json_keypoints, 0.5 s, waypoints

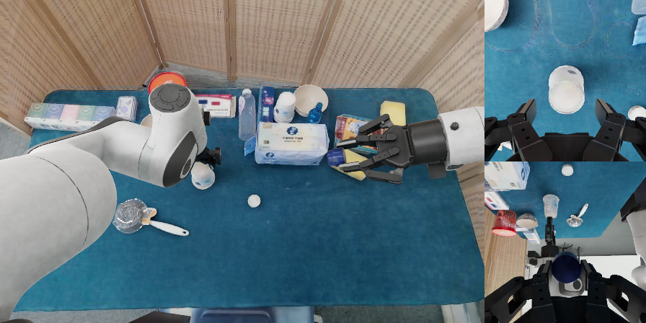R 485 -166 346, -9 86 -50, -99 -11 0, 35. L 507 171 122, 0 0 -100, 11 -99 0, 72. Camera 249 16 858, 36 4 -93, 13 -99 1
{"right": {"points": [496.4, -268.8, 406.3, 512.7, -162.8, 345.6, 457.6, -168.7, 345.9]}, "left": {"points": [507.2, 170.4, 241.9, 512.1, 124.8, 121.9, 501.8, 216.5, 122.0]}}

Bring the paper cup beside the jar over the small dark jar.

{"right": {"points": [496.4, -268.7, 406.5, 495.1, -164.7, 345.9, 475.2, -166.8, 346.0]}, "left": {"points": [507.3, 168.8, 201.7, 512.2, 123.4, 81.6, 501.9, 214.5, 81.7]}}
